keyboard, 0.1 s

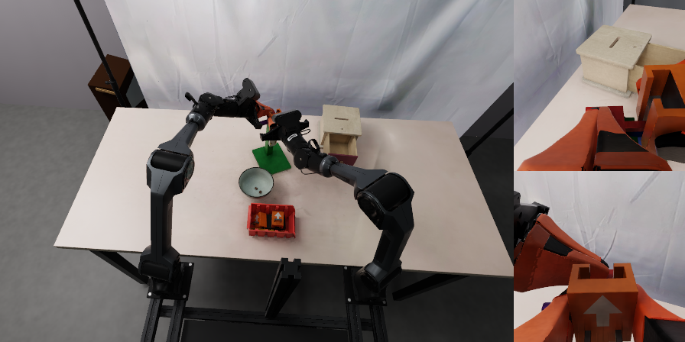R 78 701 664, -35 24 90, 93 -1 37, 39. L 52 705 705, 85 41 34, 36 1 -93, 0. Camera 943, 2 84 54, 100 -2 0

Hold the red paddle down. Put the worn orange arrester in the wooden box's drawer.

R> r6 x39
